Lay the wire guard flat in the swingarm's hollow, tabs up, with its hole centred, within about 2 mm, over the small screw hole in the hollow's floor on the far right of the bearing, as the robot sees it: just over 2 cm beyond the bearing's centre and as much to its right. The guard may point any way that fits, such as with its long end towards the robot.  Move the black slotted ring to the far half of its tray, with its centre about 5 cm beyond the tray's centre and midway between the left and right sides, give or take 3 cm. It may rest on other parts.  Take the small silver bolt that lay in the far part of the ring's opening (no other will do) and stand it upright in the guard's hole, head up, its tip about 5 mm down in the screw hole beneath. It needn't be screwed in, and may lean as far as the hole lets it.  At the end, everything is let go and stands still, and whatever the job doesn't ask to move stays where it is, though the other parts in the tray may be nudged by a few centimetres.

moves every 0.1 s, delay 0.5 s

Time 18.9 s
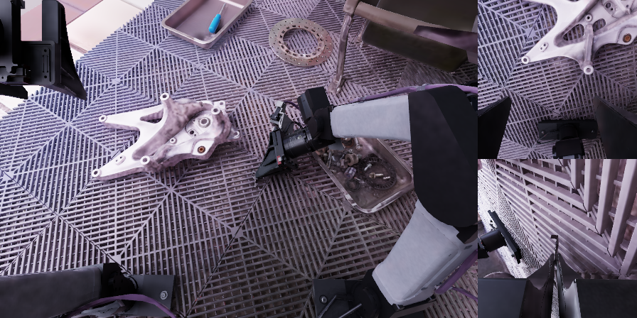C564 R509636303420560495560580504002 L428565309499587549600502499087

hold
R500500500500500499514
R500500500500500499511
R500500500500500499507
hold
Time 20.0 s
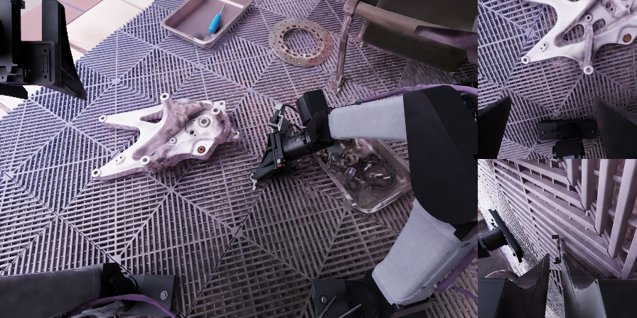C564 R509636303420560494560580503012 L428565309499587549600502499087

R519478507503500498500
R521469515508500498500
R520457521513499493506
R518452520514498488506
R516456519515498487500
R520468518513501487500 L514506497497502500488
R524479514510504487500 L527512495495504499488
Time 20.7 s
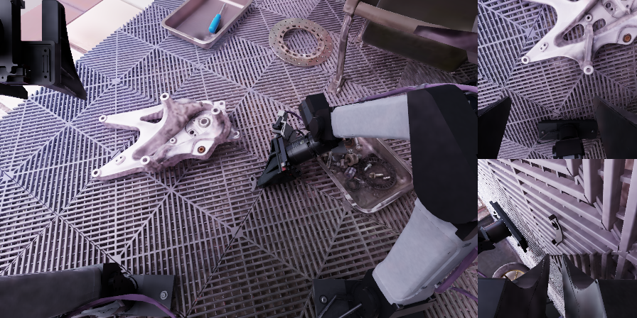C564 R513633298422562487563578493012 L428565309499587549600502499087

R527484511507506487500 L537518492493505499493
R523486513507506490500 L527513492495502499500
R525488513507509491500 L526511492496501500488
R528491512506511491500 L529510492496501500488
R533493509504513490500 L536513491495502500493
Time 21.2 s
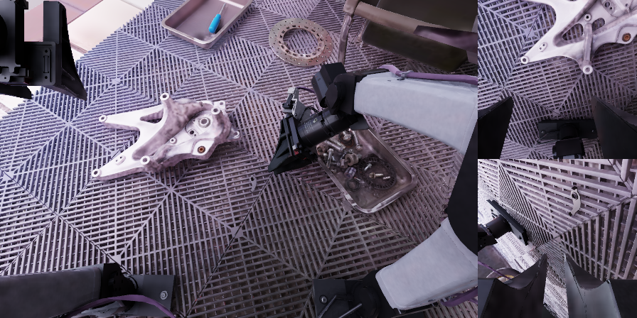C564 R518620300432573490573568499017 L432567309501589546600501495076

R527496504503510492500 L526509493496500500500
R527500500501510491500 L525511494496500500488
R530501498500511490500 L529515494495500500488
R534500499500514489500 L536519493493502500493
R528499500501511491500 L527515496494500500500
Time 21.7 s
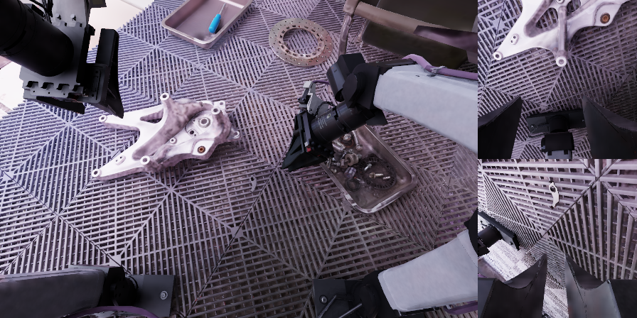C564 R528617303441581500581558492017 L448574305506593536599499485064

R528500500501511491505 L527516496493500500488
R530501499500512491505 L530517496493501500488
R535501498500514490500 L537520494492503500493
R529499499501511491500 L528517496494501500500
R529499498500511491500 L529517495494501500488
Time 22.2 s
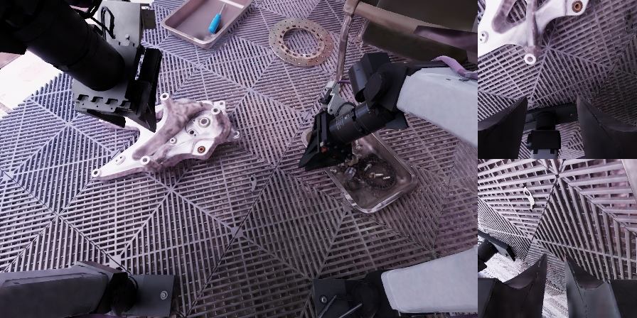C564 R536619302450586505584550482017 L460578302509595530598497479052

R531500498500511490500 L532517494493501499488
R535501497500513489500 L539520492492503499493
R528500497500511491500 L530516495493501499500
R529500497500511490500 L531516495493502498488
R532501497500512489500 L534516495493502498488
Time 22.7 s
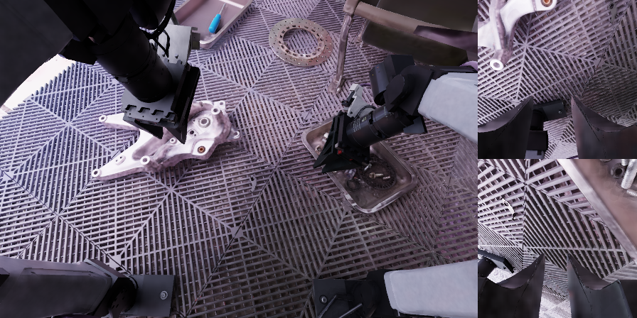C564 R545620302459591510586542471022 L471584300510597522597496474035

R537501497500514488500 L541519494492504497493
R529500498500511491500 L532512497495502497500
R531500497500512490500 L530513500497501496494
R535501497500513488500 L532516502498501496494
R537501497500514488500 L532520500497501497500
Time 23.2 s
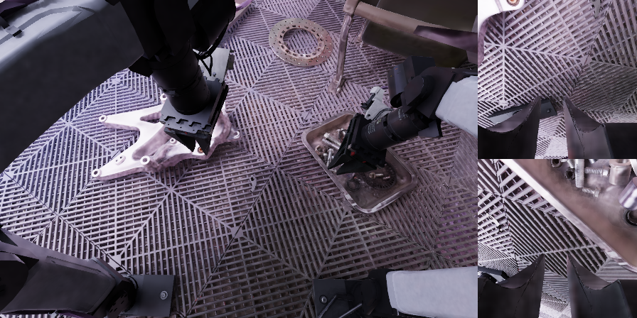C564 R555621302469594513585533459022 L483592298509599511595495469017

R540501497500515487500 L529529500496500498500
R543501497500516486500 L526533502498499498500
R540501498501515486500 L519532499497499499500
R540500497500515486505 L516537497496499501500
R540500497500515486505 L515537499497498501500
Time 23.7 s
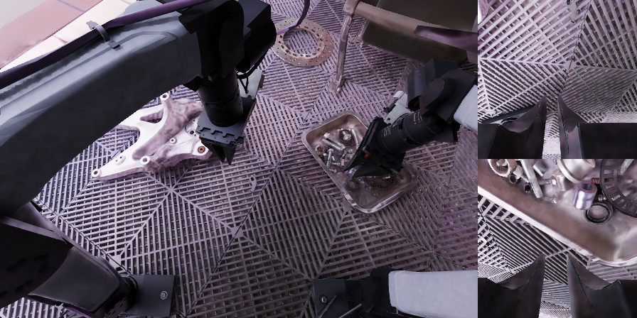C564 R565622301481597514581523446022 L495601297510599505593492464011

R539500497500514487500 L514537499497498501500
R530499498501511489500 L508527497496498501500
R527499498500509490500 L506523497497499501500
R525499498500509491500 L507520498
R525499498500509492500 L508521498
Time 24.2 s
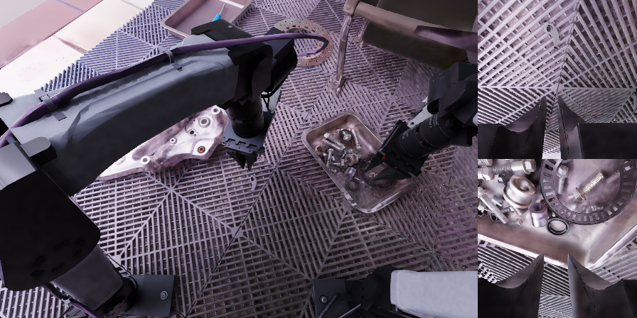C564 R579624300498599514572511432027 L505615300513599506593490464011

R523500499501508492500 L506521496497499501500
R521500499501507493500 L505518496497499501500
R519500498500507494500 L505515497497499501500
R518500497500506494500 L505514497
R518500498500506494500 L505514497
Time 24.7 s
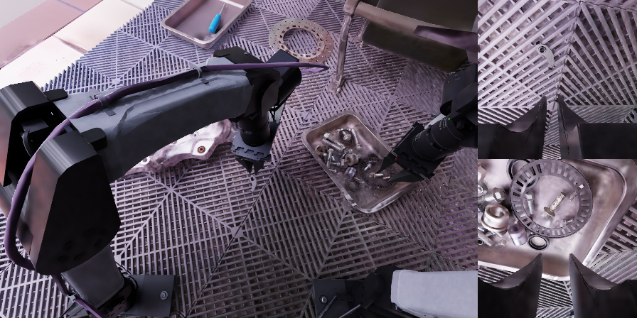C564 R586625299507599513566505425027 L507622301513599505593490464011

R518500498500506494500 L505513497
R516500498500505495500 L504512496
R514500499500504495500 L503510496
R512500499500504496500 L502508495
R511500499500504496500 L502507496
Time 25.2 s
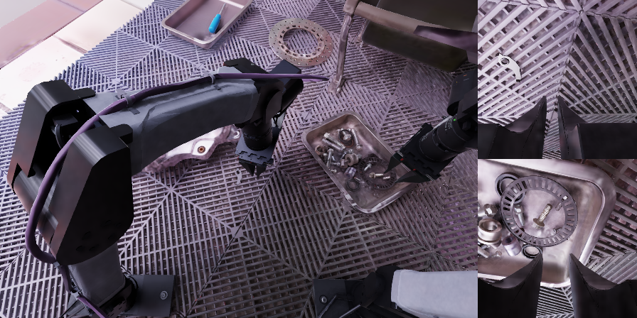C564 R589625299511599513563503422027 L509626301513599505593490465011

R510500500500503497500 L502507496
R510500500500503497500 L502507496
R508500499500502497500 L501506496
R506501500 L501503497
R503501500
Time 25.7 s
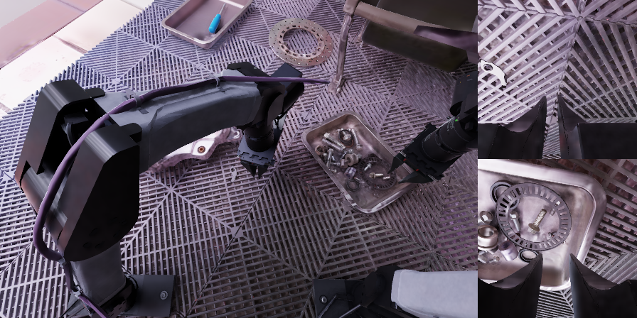C564 R590625299513598512561502421027 L509627301512599505593490465011

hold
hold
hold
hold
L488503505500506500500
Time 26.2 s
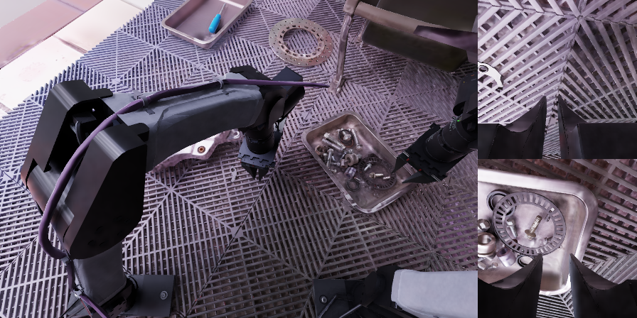C564 R593625299517598512560500420027 L509629300512599503593490465011

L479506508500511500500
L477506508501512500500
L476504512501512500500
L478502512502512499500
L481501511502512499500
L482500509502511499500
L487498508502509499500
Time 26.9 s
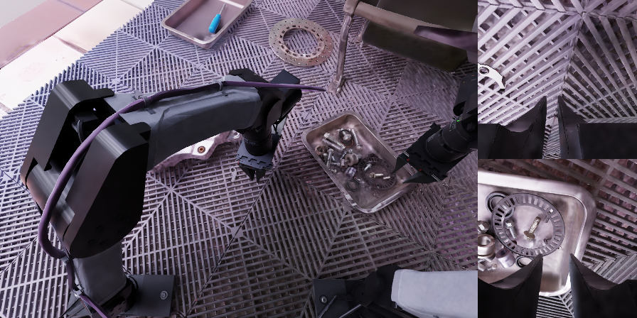C564 R593625299517598512560500420027 L505632301511599501591490459011

L489499507502506499500
L491500507502504498500
L491501506501502499500
L491501506
L493501506
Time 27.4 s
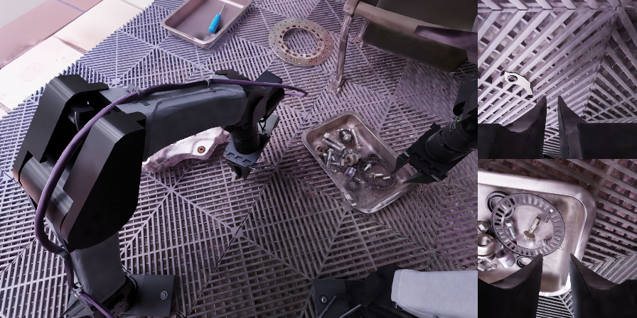C564 R593625299517598512560500420027 L500634303511599499586490450011

L493500505
L494499505
L495498505
L495498505
L495498505
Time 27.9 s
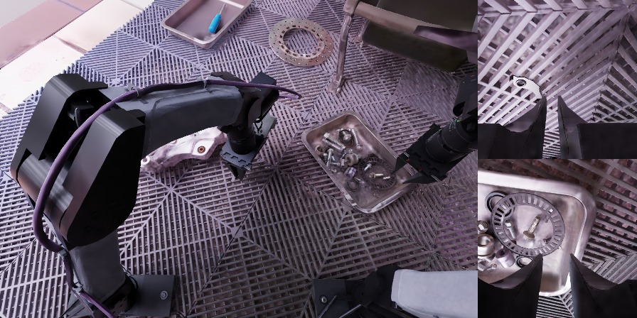C564 R593625299517598512560500420027 L498636304512599500585490448011

L495498504
L496498504
L498498502
L500498501
L500498500
L500498500
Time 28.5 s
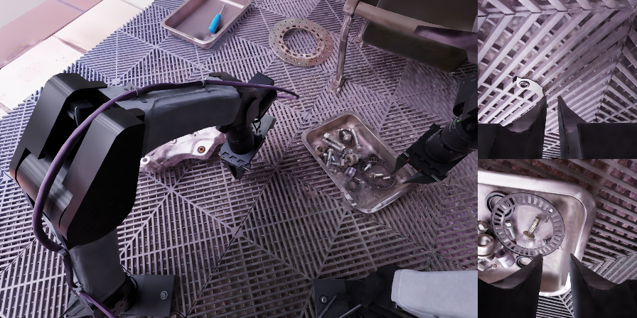C564 R593625299517598512560500420027 L497636304512599500585490448011

L500498500
L501498501
L501498501
L501498501
L501498501
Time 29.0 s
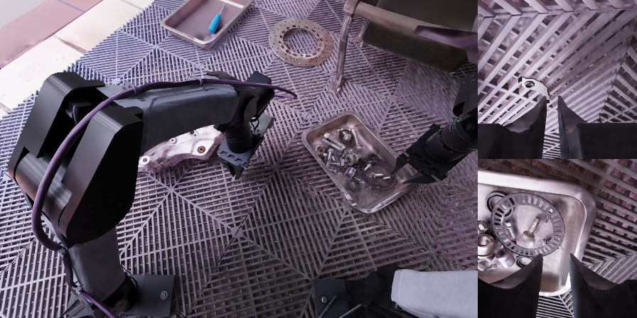C564 R593625299517598512560500420027 L497636305512599500584490447011

L501498501
L501498501
L501498501
L501498501
L501498501
L501498501
L501498501
L501498501
L501498501
L499498501
L498498502502500500500
L498498502
L498500501
L497502499
L497503499
L497503499
L496503499
L497502499
L497502500
L498501500
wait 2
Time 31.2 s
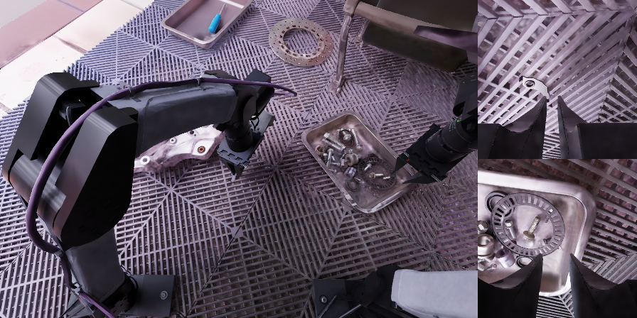C564 R593625299517598512560500420027 L497636305513599501584490447011

L499502500500500501500
L499504500499500502500
L499506499
L499508498498500502500
L499510497497500502500
L498512497497500502500
L498511497497500502500
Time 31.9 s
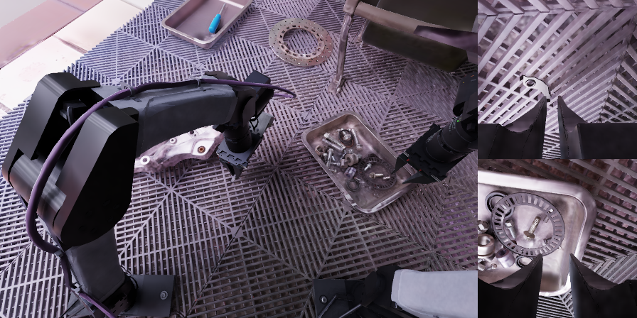C564 R593625299517598512560500420027 L496636305512599501584490447011

L498511497497500502500
L498511497497500502500
L498511497497500502500
L498511497497500502500
L498511497497500502500
L499510497497500502500
L499507498497500502500
L500503499
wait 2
L501500501500500500489
L502500501500500500489
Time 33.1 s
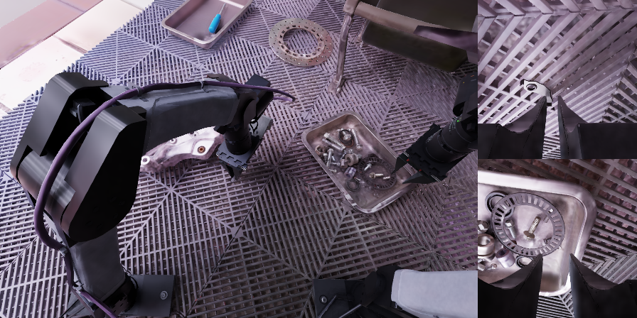C564 R593625299517598512560500420027 L496639304510599499585491447011

hold
hold
hold
hold
hold
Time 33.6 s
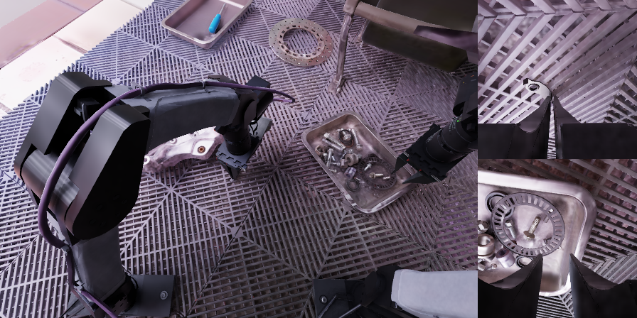C564 R593625299517598512560500420027 L495639304509600499585491448002

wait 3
L503491501
L505482501
L507474503
L509469505503500498499
L508476504503500498499
L506483503503500498499
L505488501503500498499
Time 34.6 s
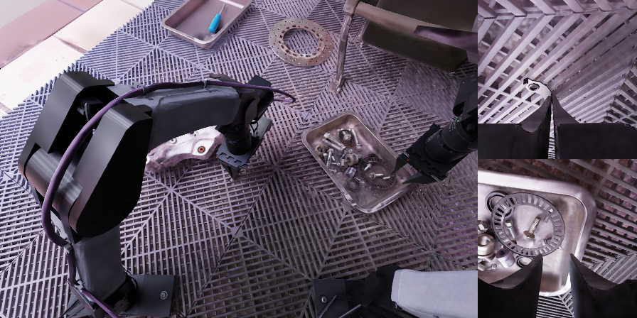C564 R593625299517598512560500420027 L495638304508600497585492448002

L504489500502500498499
L504489500502500498499
L504489500502500498499
L504490501503500498499
L503491501502499498499
